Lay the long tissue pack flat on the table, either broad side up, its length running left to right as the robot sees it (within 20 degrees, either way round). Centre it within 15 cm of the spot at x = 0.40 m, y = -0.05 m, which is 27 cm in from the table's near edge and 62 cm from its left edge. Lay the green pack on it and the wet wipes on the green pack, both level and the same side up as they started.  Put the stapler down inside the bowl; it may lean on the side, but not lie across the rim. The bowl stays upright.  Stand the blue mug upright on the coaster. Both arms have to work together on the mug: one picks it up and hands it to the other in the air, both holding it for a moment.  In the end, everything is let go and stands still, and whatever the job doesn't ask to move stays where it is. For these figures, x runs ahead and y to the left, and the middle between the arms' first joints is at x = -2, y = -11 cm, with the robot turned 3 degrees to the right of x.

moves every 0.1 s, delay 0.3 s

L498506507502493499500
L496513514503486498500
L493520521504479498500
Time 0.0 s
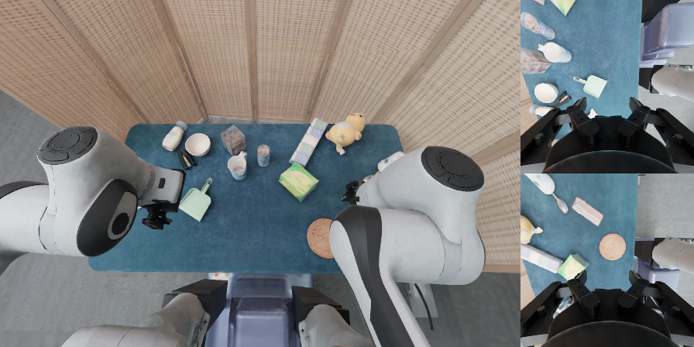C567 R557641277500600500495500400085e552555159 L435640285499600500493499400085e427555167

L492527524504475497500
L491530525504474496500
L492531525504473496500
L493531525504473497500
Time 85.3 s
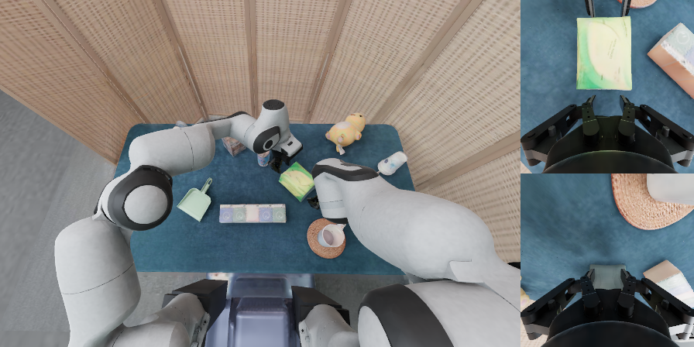C567 R552705313471592528428498431053e550557233 L522706343517596478428497431048e432602279

R495505509 L509503492503499500500e504494497
R493505509 L510503490503498500500
R491505510 L511503488503498500500
R489504511 L512503486
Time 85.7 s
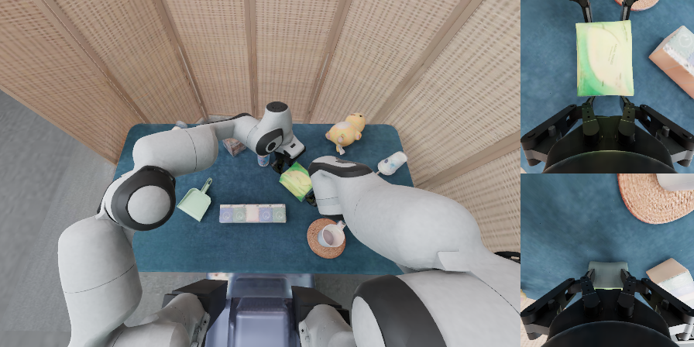C567 R551705315471592528429499430053e549558235 L525706342517596479427498432048e433602279

R487504512 L513503483
R485504513 L514503481
R483504514 L515503480
R483504514 L515502480
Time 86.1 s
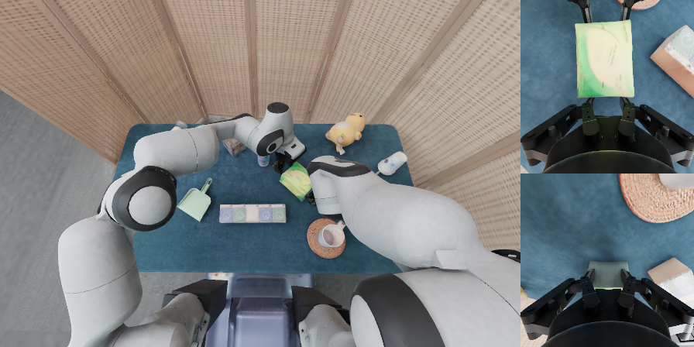C567 R551705316472592528428500430053e549559235 L525706342517596480427499432048e433601279

R483504514 L515502480
R483504514 L515502480
R484504514 L515503480
R483504514 L515503480
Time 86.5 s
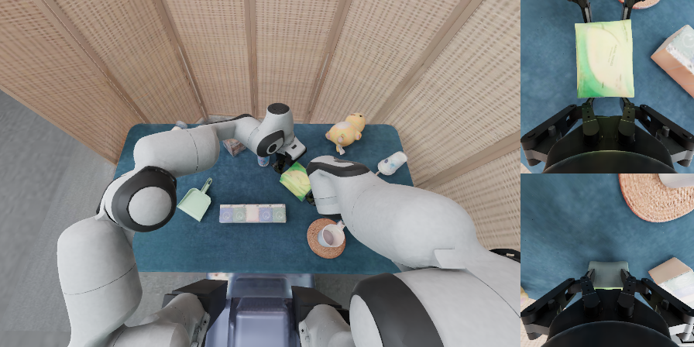C567 R551705316473592529428500431053e549559235 L525706342517597481427499432048e433601279

R483504514 L515502480
R484504514 L515502480
R484504514 L515502480
R482495510 L514494477
R481487507 L513485474
R480471504500498500500 L511470469500497499500
R480457500500496500500 L508458464500495499500
R477443498501492501500 L503448459499490498500
R474434496501488502500 L498443455498486498500
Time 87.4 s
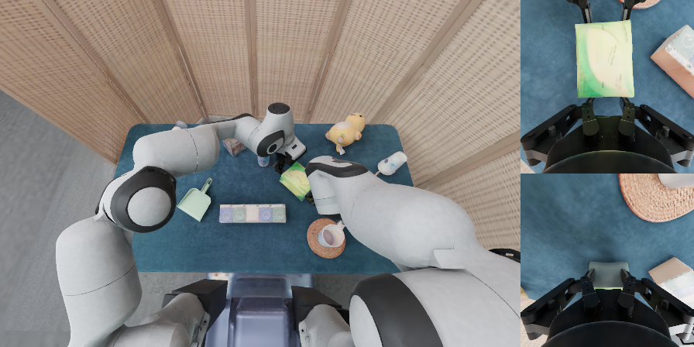C567 R551705316474593527428500431053e549558233 L525704342516597482427499431048e432598277

R465434492501485504500 L488448448498483498500
R458438487501483504500 L482454444498482498500
R452450482501483503500 L477468441498482498500
R448461480500484502500 L475479439498483498500e478444449
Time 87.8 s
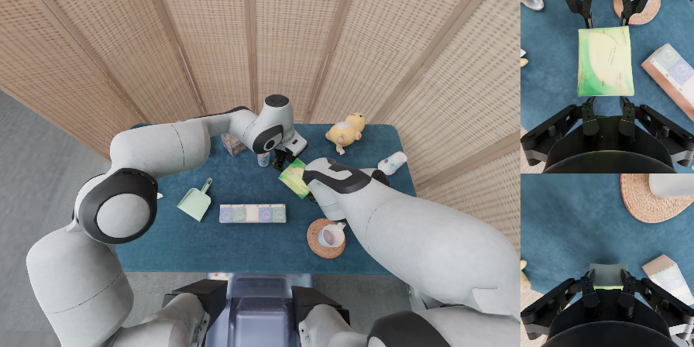C567 R550693315473593524435501424053e551553224 L522688339518597485435500424048e427587272

R451471481500487502500 L481490444499485498500e486454454
R450478481500487501500 L481497445499485498500
R448482481500486501500 L481500445500485499500
R451485483500487501500 L485501449499486498500
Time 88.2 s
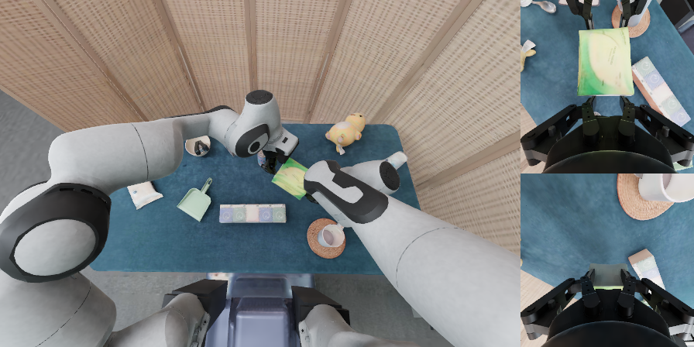C567 R542682311468592521448501415053e553550212 L511678330521597486447500415048e419573261

R449487482500486501500 L483504449500486498500
R447489482500485501500 L482506449500485498500
R451490483500486501500 L487507452500486498500
R448492482500485501500 L485509452500485498500
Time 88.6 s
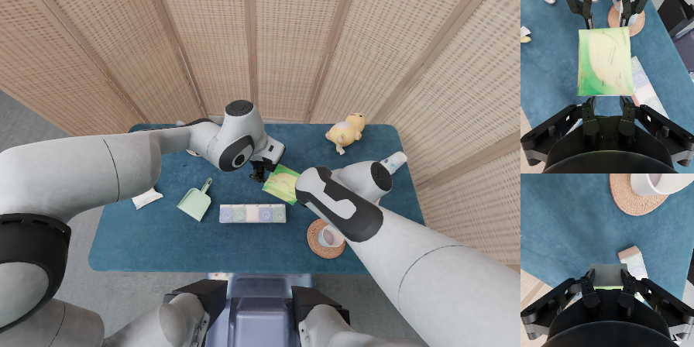C567 R535681307466592517456500410053e553549208 L501677323522597489456499410048e416565251

R447493481501485501500 L485511452500484498500
R450493483501486501500 L488511455500486498500e506481461
R447495482501486501500 L487513455500485498500e502484463
R445497481501485501500 L485515455501485498500
